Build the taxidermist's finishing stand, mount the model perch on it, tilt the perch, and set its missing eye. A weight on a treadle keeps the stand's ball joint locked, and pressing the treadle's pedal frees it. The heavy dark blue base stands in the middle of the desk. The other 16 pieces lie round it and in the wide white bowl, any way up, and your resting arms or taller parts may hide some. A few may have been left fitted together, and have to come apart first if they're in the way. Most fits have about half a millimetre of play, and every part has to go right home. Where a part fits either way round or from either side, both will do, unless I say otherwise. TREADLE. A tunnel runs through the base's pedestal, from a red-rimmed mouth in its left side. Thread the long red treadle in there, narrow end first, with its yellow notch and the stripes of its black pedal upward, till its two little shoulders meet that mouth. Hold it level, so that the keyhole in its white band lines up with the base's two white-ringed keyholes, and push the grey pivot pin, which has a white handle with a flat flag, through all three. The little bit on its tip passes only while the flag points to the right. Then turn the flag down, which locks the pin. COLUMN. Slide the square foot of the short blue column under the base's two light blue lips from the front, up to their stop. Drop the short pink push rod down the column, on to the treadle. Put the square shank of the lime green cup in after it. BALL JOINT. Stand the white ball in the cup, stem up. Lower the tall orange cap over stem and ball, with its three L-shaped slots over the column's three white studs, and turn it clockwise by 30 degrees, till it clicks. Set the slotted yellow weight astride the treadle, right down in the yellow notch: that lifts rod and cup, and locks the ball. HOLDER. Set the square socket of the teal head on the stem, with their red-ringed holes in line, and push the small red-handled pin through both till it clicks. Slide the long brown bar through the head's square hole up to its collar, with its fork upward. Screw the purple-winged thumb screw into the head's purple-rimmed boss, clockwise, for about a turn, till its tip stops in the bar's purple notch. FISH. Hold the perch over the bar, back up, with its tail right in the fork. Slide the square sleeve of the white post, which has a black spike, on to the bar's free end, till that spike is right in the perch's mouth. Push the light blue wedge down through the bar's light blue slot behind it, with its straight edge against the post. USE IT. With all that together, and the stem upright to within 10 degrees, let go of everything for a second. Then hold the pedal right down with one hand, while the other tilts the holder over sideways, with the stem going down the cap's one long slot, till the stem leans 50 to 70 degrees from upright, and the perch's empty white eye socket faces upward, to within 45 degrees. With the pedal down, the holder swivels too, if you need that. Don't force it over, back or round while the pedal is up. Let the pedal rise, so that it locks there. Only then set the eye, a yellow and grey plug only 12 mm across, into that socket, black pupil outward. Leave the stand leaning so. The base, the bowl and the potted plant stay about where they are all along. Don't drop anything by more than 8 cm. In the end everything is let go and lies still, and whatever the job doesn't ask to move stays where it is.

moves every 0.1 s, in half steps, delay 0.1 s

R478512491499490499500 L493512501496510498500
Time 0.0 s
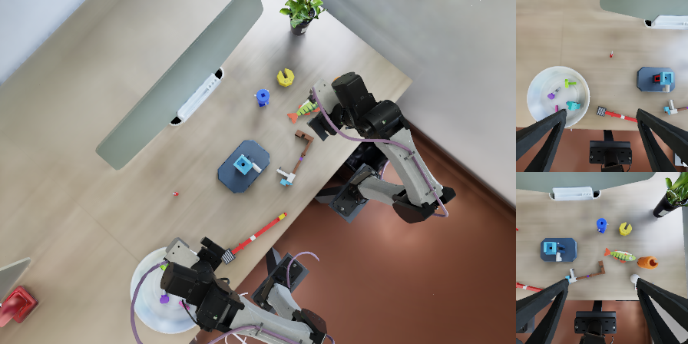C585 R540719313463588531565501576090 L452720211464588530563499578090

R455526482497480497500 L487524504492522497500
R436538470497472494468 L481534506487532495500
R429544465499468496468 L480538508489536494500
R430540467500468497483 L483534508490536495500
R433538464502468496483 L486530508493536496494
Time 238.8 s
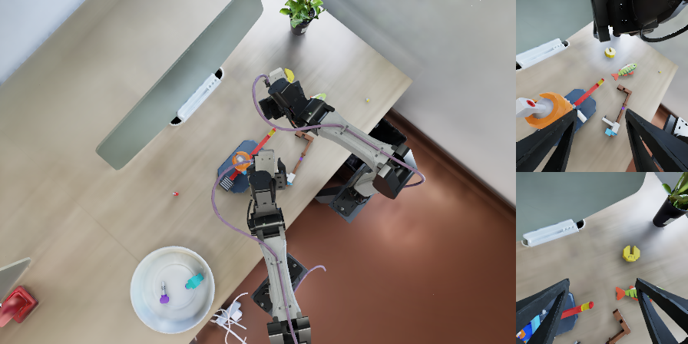C585 R509747336467577554586501550087 L504740280507566575599484505062

R505584561504502507500 L530538500468486513500
R505574553 L526528498474490510500
R508572550503502506500 L519534496477490513500
R511572547504502507500 L513542496477488516500
R521584552504504507500 L520552501474488519500
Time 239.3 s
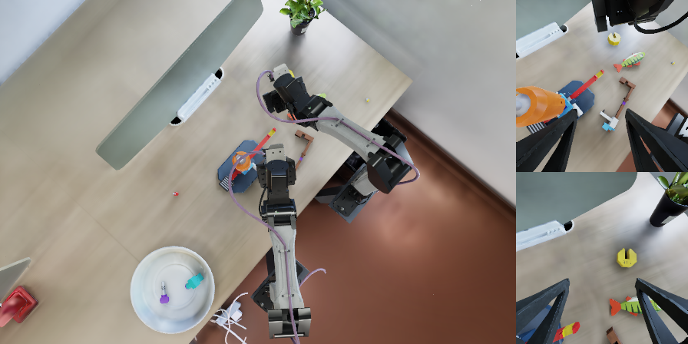C585 R512758345468575558588500547087 L509746282498576564599493512062

R518576543 L518540499478492515500
R521574540504502504500 L506522495485494511500
R524570540507500507500 L495506491493494507500
R531578542505502506500 L495498491497494506500
R530572538504502504500 L496498493497496503500
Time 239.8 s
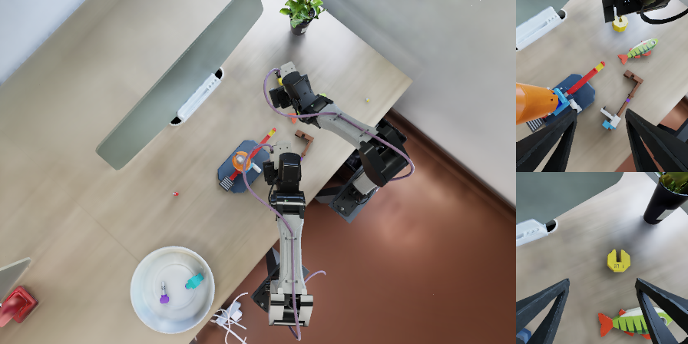C585 R519768352471573562590499544087 L512751283493581558599499513062

R516564532503500506500 L496500493
R505554528504498507500 L499500493
R502552526503498506500 L500498494
R505554520 L499498496
R507552516
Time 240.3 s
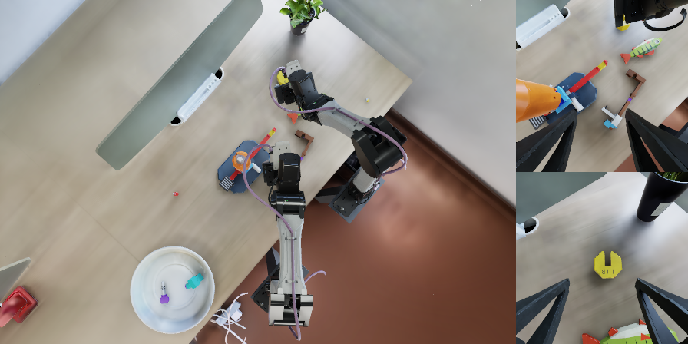C585 R523775358472571565591498541087 L512751282491582557599500515062

R507548510
R507548510498498504500
R507548507
R505550506
R507548504
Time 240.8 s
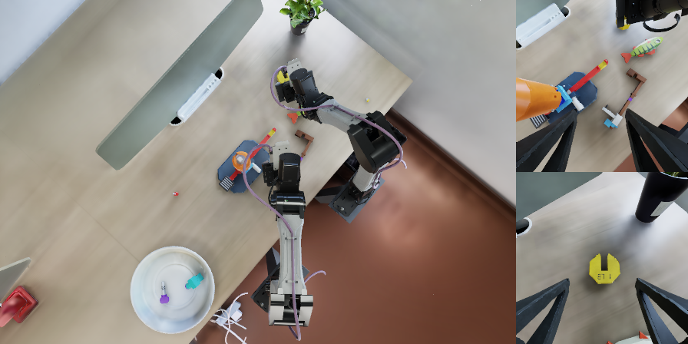C585 R524778361472569567591498541087 L511751282491582556599500515062

R506544500
R504538499
R504536496
R503538494494498503500
R504538493494500503500
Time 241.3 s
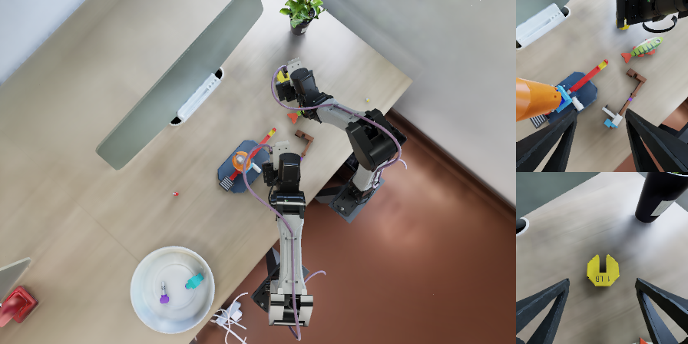C585 R524779363472569567591498541087 L511751282491582556599500515062

R504538493493500501500
R504534493493500501500
R503518497
R500504500
hold
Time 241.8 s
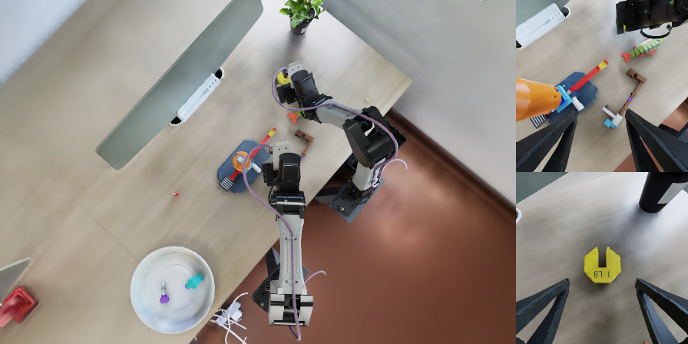C585 R525784362471571565591499541087 L511751282491582556599500515062

hold
hold
hold
hold
R497514508
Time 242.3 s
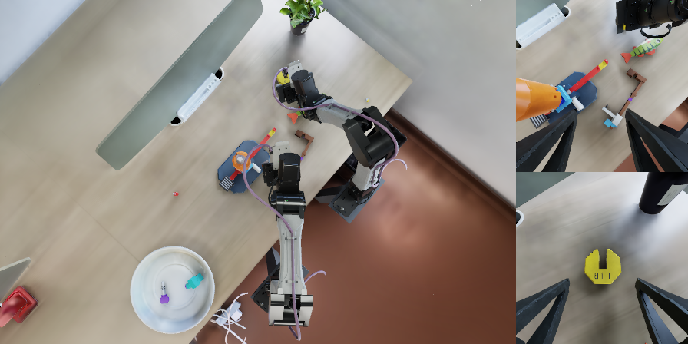C585 R525784362471570565591500541087 L511751282491582556599500515062

R494526520
R491532525
R489516527
R485496531507500502500
R482486533508500503500
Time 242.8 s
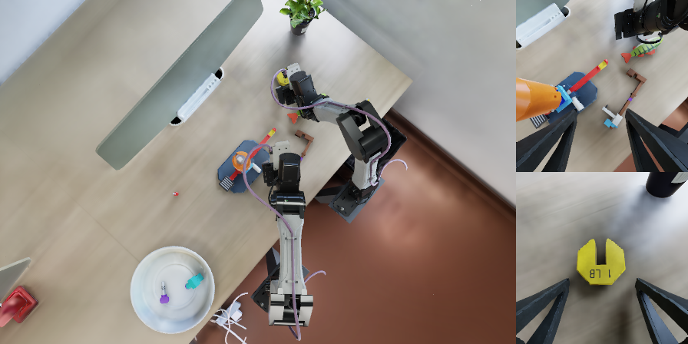C585 R525792363473573562591500541087 L511751282491582556599500515062

R483488535508500503500
R486496529506498503500
R489498527
R489498527
R486496526
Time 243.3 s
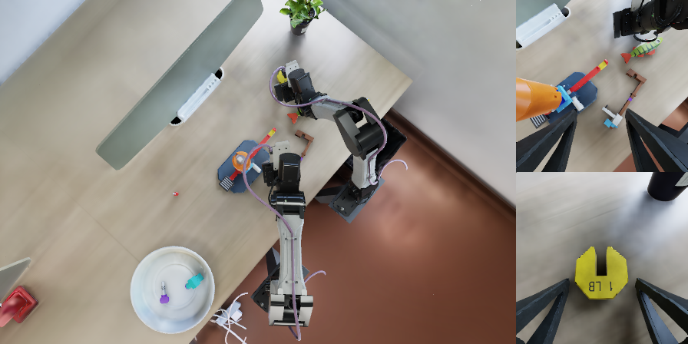C585 R523793366472572563592500540087 L511751282491582557599500515062

R488494522
R491494517
R494494511
R495494510
R494494511
R495494510
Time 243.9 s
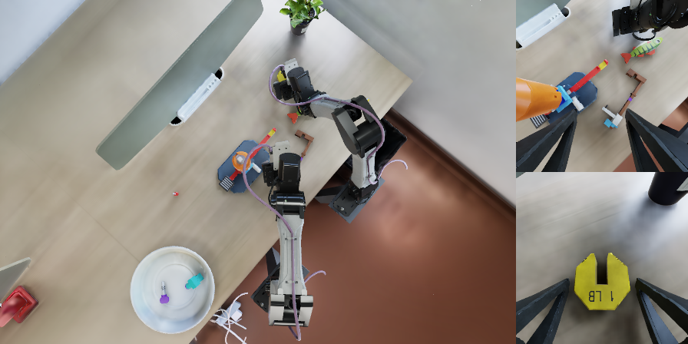C585 R522793368471571564591501540087 L511751282491582557599500515062

R497494506
hold
hold
hold
R500500500500500497460
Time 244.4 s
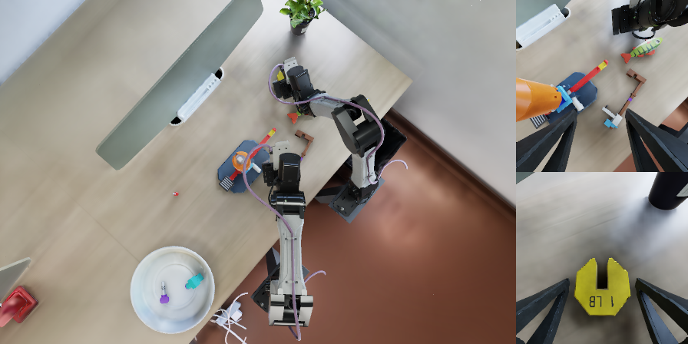C585 R522793369471570565591500541087 L511751282491582557599500515062

R500500500499502499460
R500500500500502500460
R500500497500500500460
R499500499500500500460
R499500499500500500460
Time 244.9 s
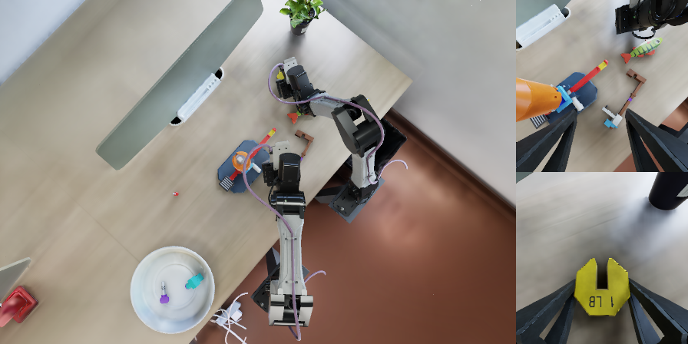C585 R522793369471571565591500541062 L511751282491582557599500515062

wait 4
R500480500
R500462500
R492444488489502505490
R484426477477502511490
R476418465465504519490
R469414464464508526490
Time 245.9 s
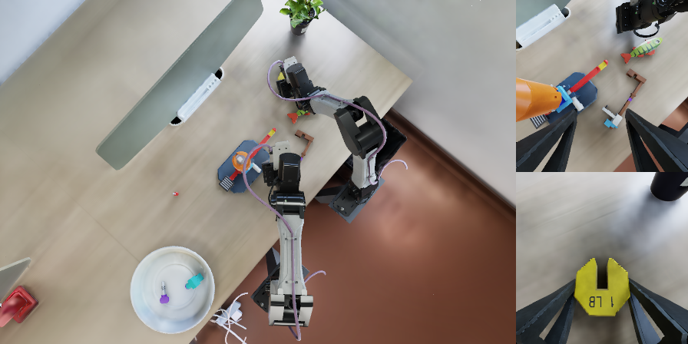C585 R522791365473580554592504539062 L511751282491582557599500515062

R464408462465510530490
R462404462465512533490
R460398458465514533490
R460396455464516531490
R464396449464516528490
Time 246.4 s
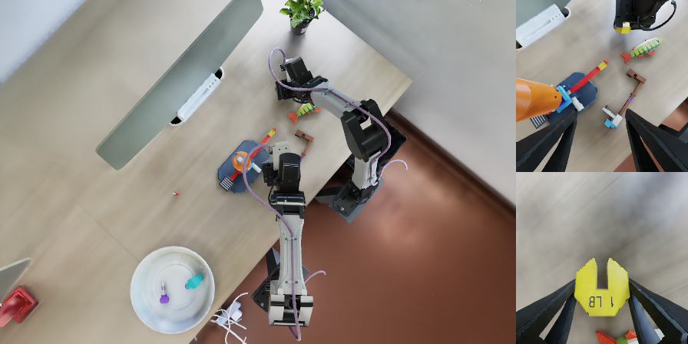C585 R520787356470589533594521528062 L511751282491582557599500515062

R465400445462518527490
R465404439461518526490
R467410435460518524490
R468414431460518524490
R470416430458520523490
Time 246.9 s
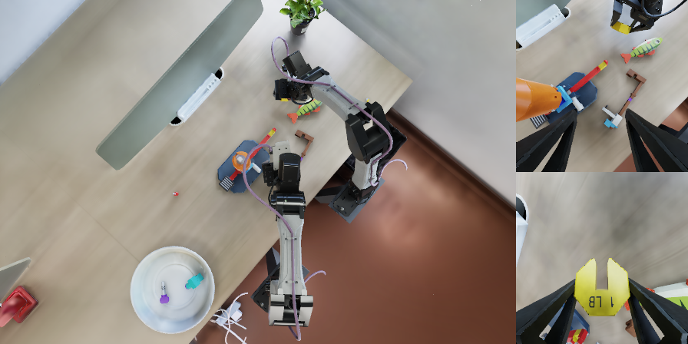C585 R518780346466593512594533507062 L511751282491582557599500515062

R471418428457520521490
R468418428457522521490
R467424430457522518490
R468430428456522517490
R470434427453522514490
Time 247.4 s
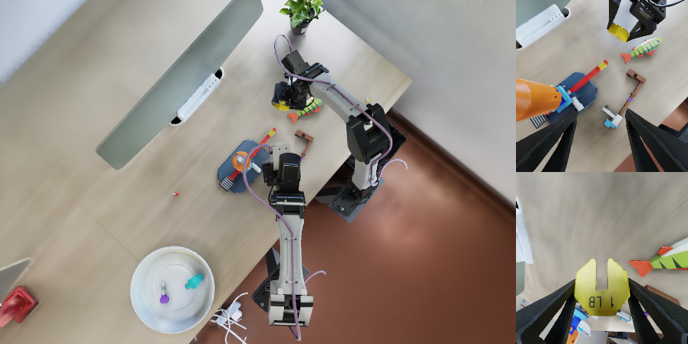C585 R516775335463593491592535483062 L511751282491582557599500515062

R470442427450524514490
R471448428447524511490
R471456425446524509490
R473460427445524505490
R473464427443524504490
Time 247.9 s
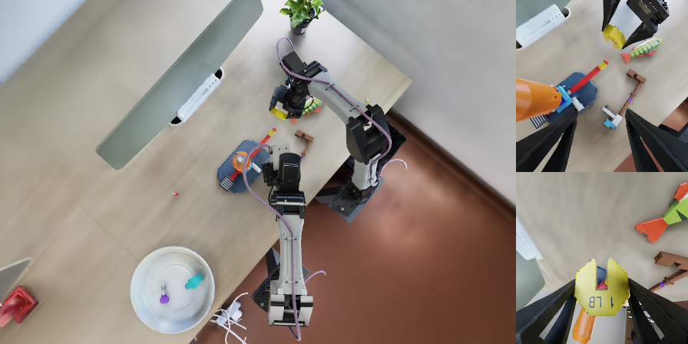C585 R513770325459587473587528459062 L511751282491582557599500515062

R474466428443524501490
R477464431443524501490
R478462436446522501490
R479462440449520501490
R479464443453518503490
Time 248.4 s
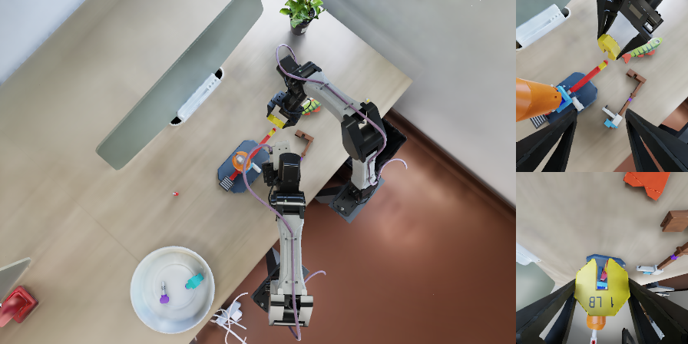C585 R511770319458581460581514443062 L511751282491582557599500515062

R481466444455516501490
R483466453465512503490
R483472453467508506490
R482474451469506507490
R483480450469504510490
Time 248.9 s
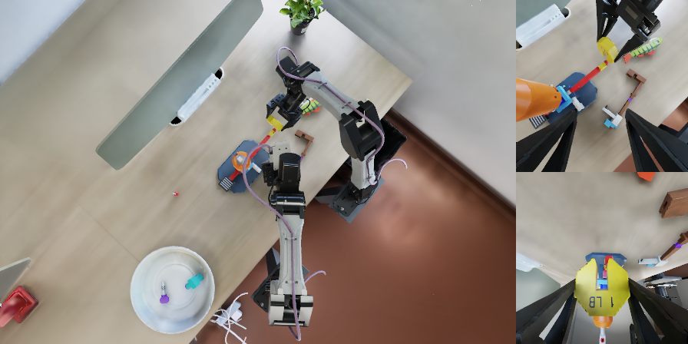C585 R510771317458580457577506436062 L511751282491582557599500515062

R483486450469504510490
R482488448469502510490
R482484448469502510490
R483478447469502510490
R483474447470502512490
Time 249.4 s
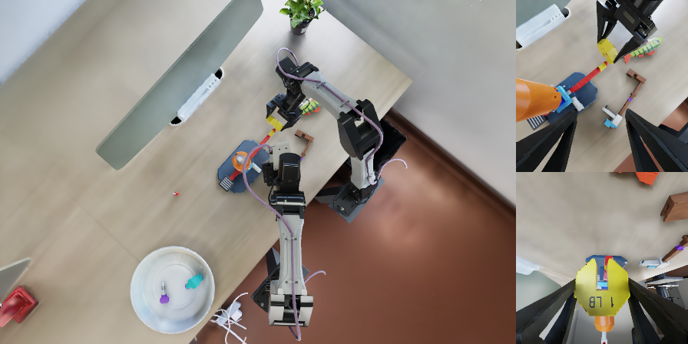C585 R510773318458580456576505436062 L511751282491582557599500515062

R483474447470502512490
R483474447470502512490
R483474447470502512490
R482474448471502510490
R482474448471502510490
R487474457471502510490
R494474467471500510490
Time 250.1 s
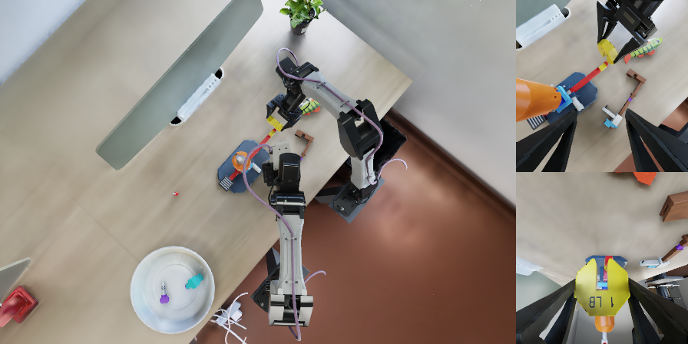C585 R511773318458580456576504435062 L511751282491582557599500515062

R499472476473500512490
R503470486473500512490
R506460492476502512490
R507452499481502512490
R503442494484502512490
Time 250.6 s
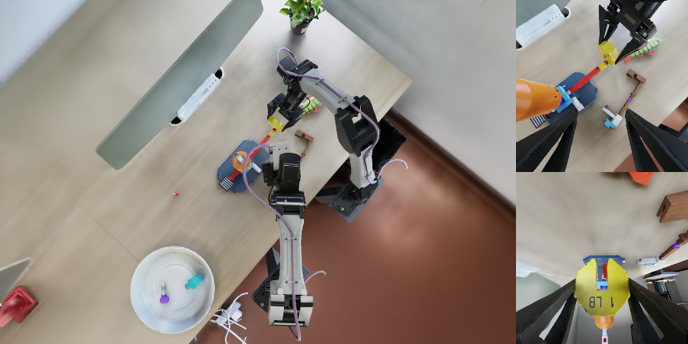C585 R511774318458576451577501436062 L511751282491582557599500515062

R502436490485502511490
R494436476487502509490
R487434463486502508490
R483438458488502508490
R482438457490502510490
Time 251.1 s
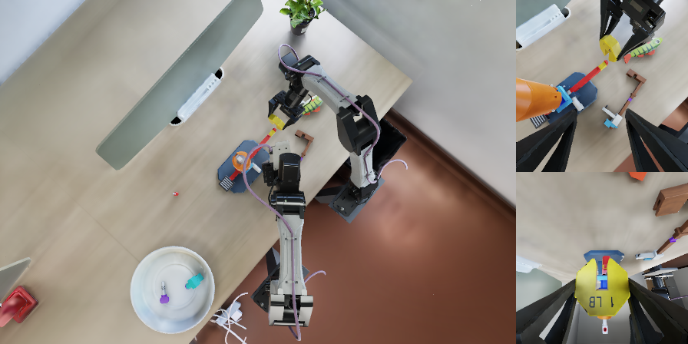C585 R512770318458575449576500436062 L511751282491582557599500515062

R482438457490502510490
R487440463491504511490
R487448466491504511490
R486456467493504510490
R485456473494504511490
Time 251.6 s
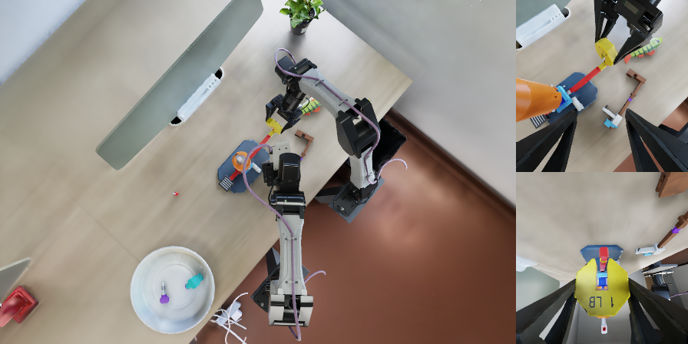C585 R510769314459575448577497436062 L511751282491582557599500515062

R488458478495504513490
R489458483495504513490
R492456486495504513490
R492454486495504513490
R493454484495504513490
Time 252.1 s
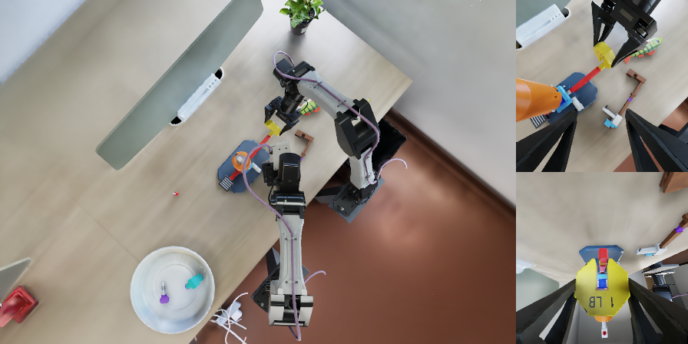C585 R509770313459575448577497436062 L511751282491582557599500515062

R493452484495504513490
R493452484495502513490
R493450484495502513490
R493454484494502511490
R498468486493502507490
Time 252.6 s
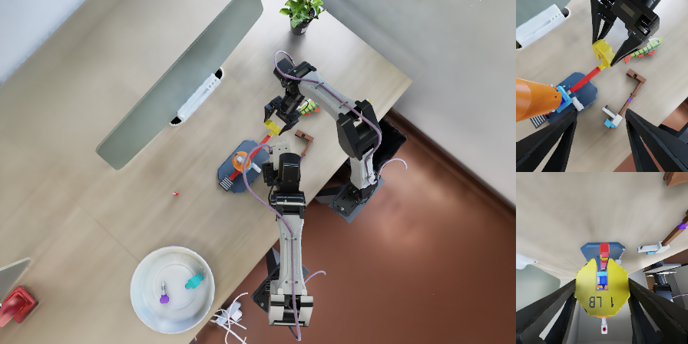C585 R508766312455573449576501435062 L511751282491582557599500515062

R500486489493502501490
R502500493
hold
R500504500
R500504500
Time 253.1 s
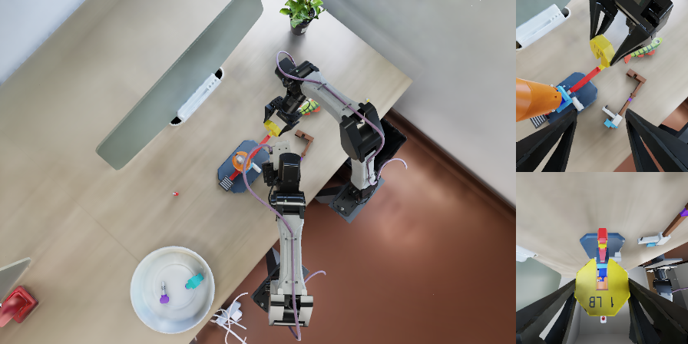C585 R508764311454571447575500434062 L511751282491582557599500515062

hold
hold
R500504500
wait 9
R501514501
R501524501
R500534503499500501490
R497536506
R495530510
R495530510
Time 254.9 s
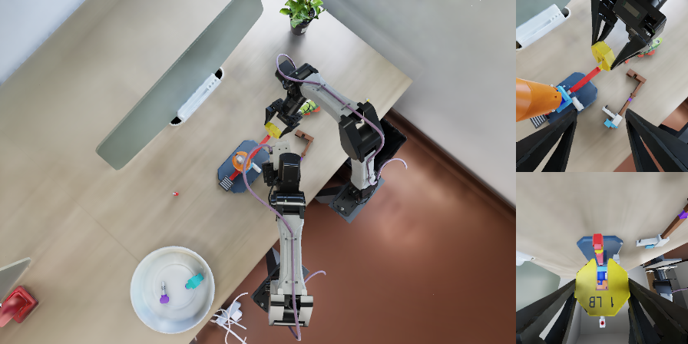C585 R509767310454571446575499434062 L511751282491582557599500515062

R495530510
R497532508500502503490
R497530508
R497526508
R495520510
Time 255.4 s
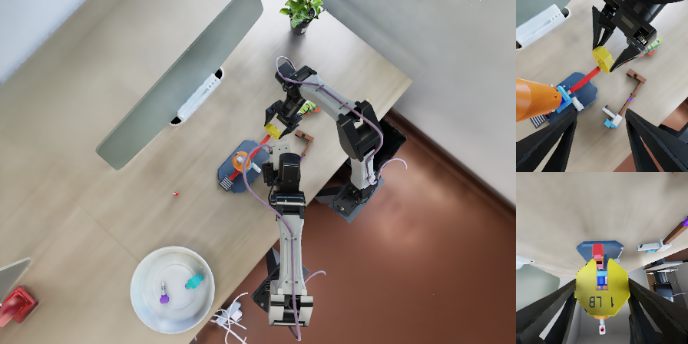C585 R509770310454571447575499434062 L511751282491582557599500515062

R497520508
R497520508
R498520507
R498518507
R498516507
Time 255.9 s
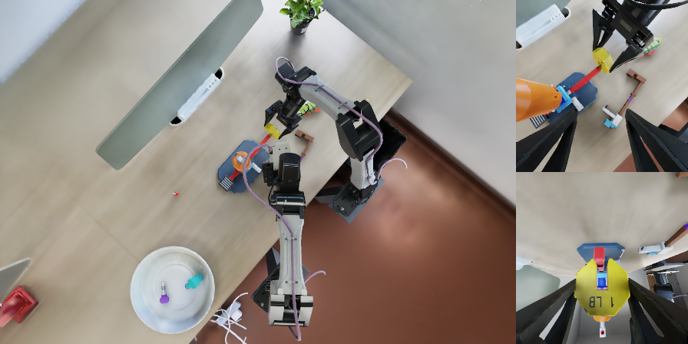C585 R508772310454571447575500434062 L511751282491582557599500515062

R498514507
R498514507
R497512506
R498506504
hold
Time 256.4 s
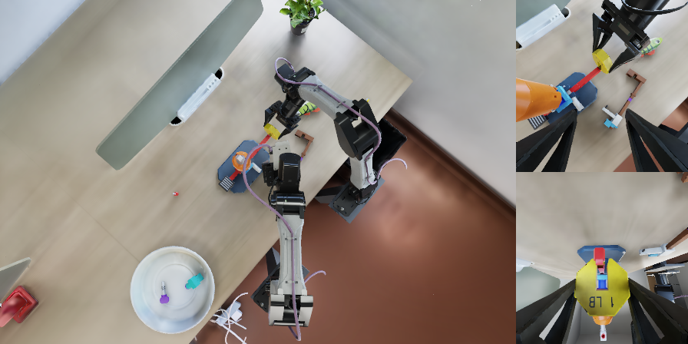C585 R508773310454571447575499434062 L511751282491582557599500515062

hold
hold
R499508499
R499516499
R499524499
R500526500
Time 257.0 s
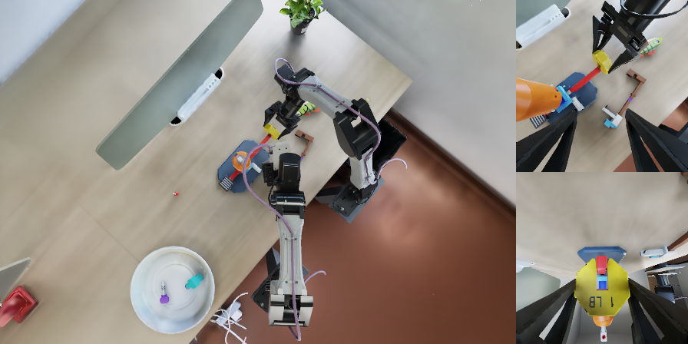C585 R508775310453570446575500434062 L511751282491582557599500515062

R499518501
R500514500
R500514500
R500514500
R500514500
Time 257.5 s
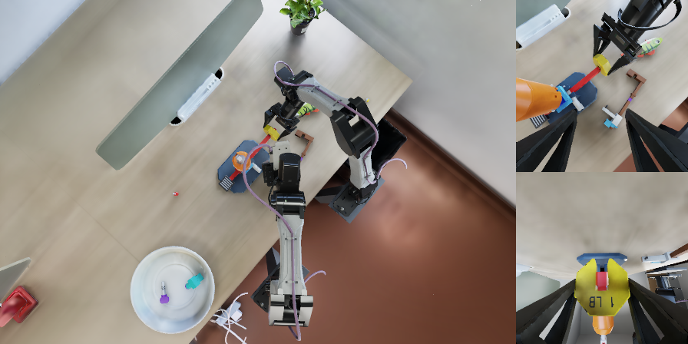C585 R508779310453570446575500434062 L511751282491582557599500515062

R501510501
R501508501
R501506501
R500506500
R500508500
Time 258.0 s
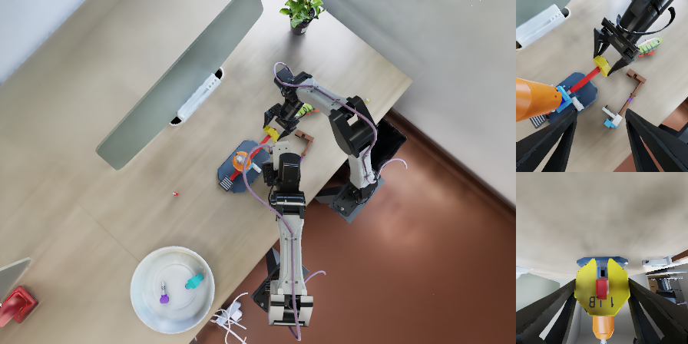C585 R508781310453570447575500434062 L511751282491582557599500515062

R501506499
hold
hold
hold
hold
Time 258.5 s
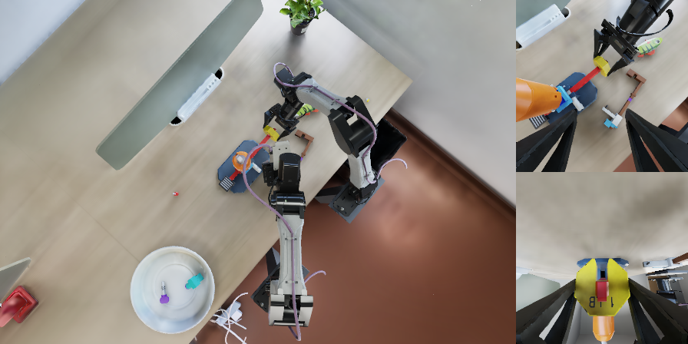C585 R508782311453570447575500434062 L511751282491582557599500515062

R501506499
R500512497
R501516499
R501520499
R503520500
R503522500
R503522500
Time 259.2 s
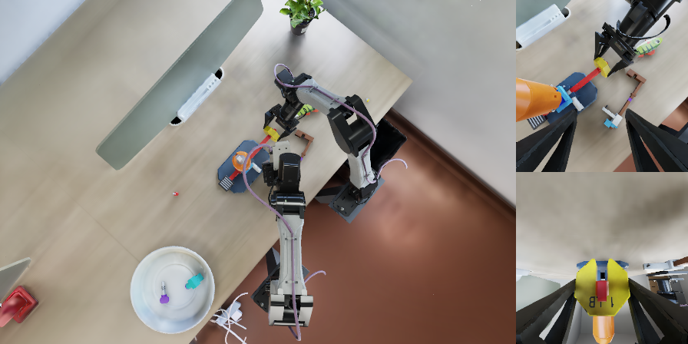C585 R508783311452569447575501433062 L511751282491582557599500515062

R503520500
R503520500
R503520500
R503520500
R503520500
R503520500502496496490
R503518500503496494490
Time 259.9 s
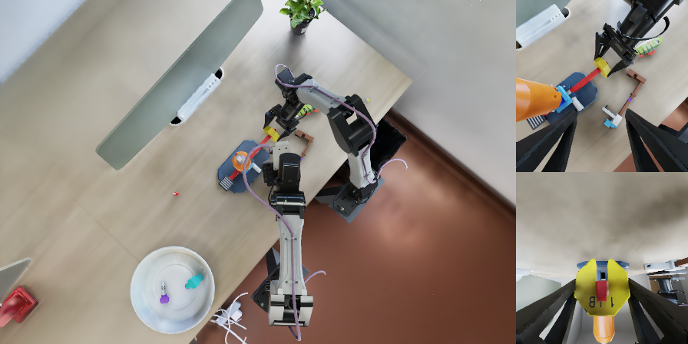C585 R508784310451569446574500433062 L511751282491582557599500515062

R503516500503496494490
R500500500500500500490
hold
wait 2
R500502500500500500525
R500502500500500500525
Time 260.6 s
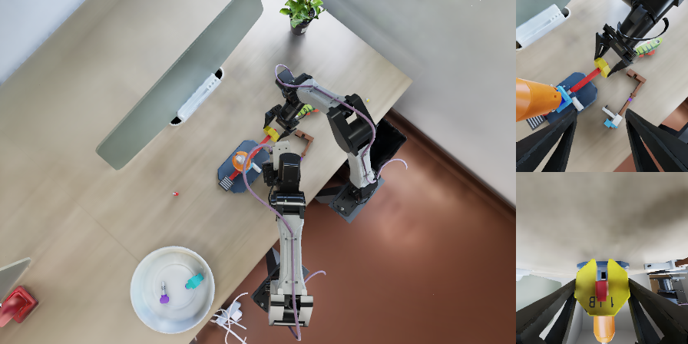C585 R508784310450568446574500433064 L511751282491582557599500515062

R500502500501500499522
R504502502
R504502502
R506502500
R504500502
R504500502
hold
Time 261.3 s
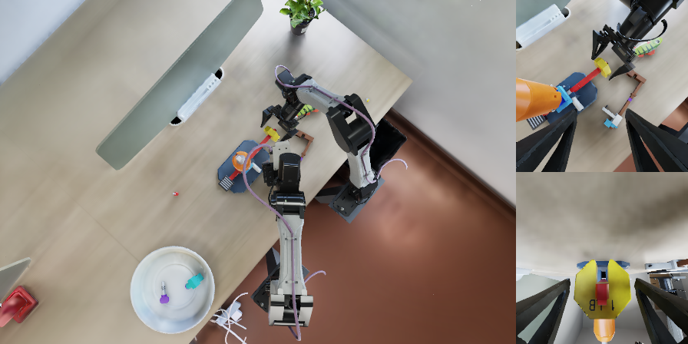C585 R507784310450567445574500433085 L511751282491582557599500515062

hold
hold
R500496500
R500496500
R499494501
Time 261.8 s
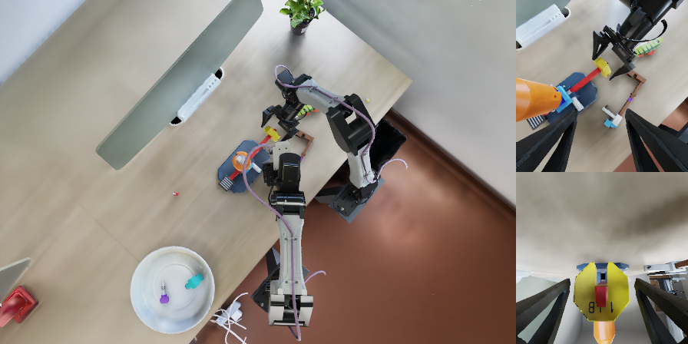C585 R508785310451568446574500433085 L511751282491582557599500515062

R499494501
R500494500
R499494501
R499494501
R500496500
R500496500
R499496501
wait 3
R511482512501498501500 L484500482494488497500
R522464523503496500500 L466498466489478494500
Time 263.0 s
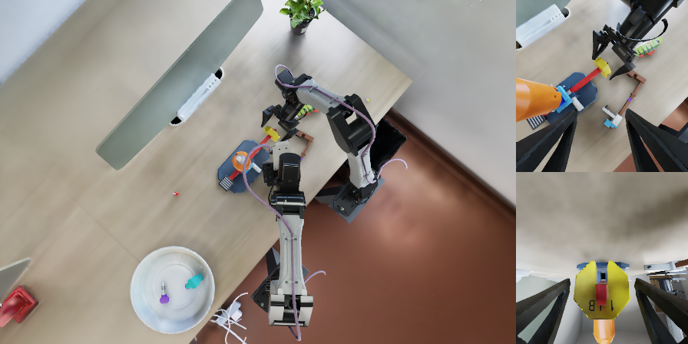C585 R508784310451568446574500433085 L511751282491582557599500516062

R514448509513482502500 L452498446483466488500
R503440494524470502500 L439492431479458487500
R498444472530460502500 L435488424478452485500
R493452460531456501500 L436488423478452485500
R492462456531456501484 L433486426479452487500
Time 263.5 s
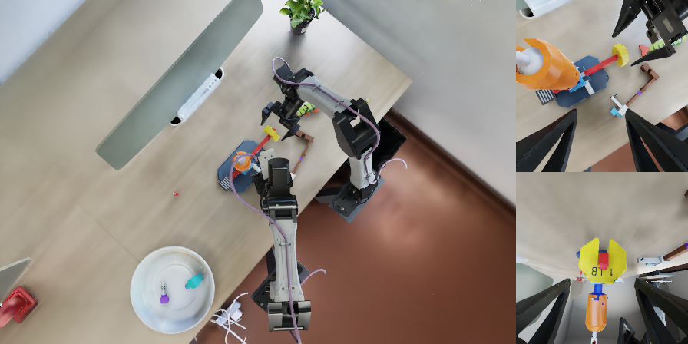C585 R508775310457573448582508443085 L503752272487588545594496535062

R493468463528458501484 L429486427479454487500
R498476477524468502491 L443488441483464491500
R498476483524470502486 L444488443485466490500
R498474480524470502486 L443490441485468490500
R495474480523470504492 L442488444486470491500
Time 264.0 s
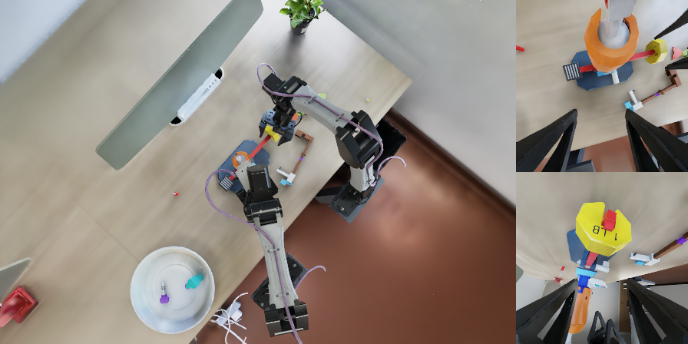C585 R506768301468581450593516465061 L491752260483593531581495558062

R494472479524470505491 L440488441488470490500
R494470479524468505491 L441490440486470488500
R495472480524470505495 L443490439486470488500
R495472480525470507500 L444490437486470488500
R495472480525470507500 L444496434486472485500
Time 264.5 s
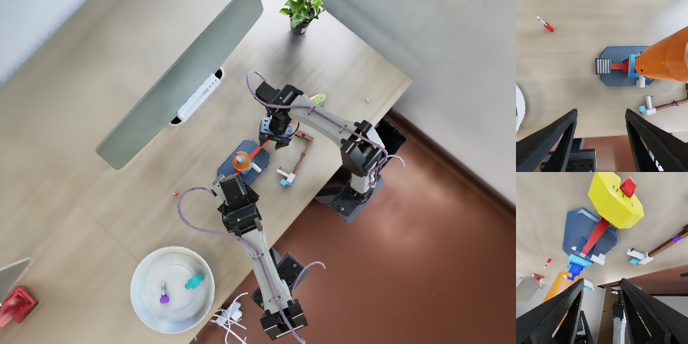C585 R504762294475586456597522488049 L476751248482596520565496576062

R496472481525470507500 L446498433485472484500
R496472481524468505500 L449500430486472483500
R496470481525468507500 L453502429485472481500
R495470483524468508500 L459506429485476481500
R498468480524468508500 L460506425487474480500
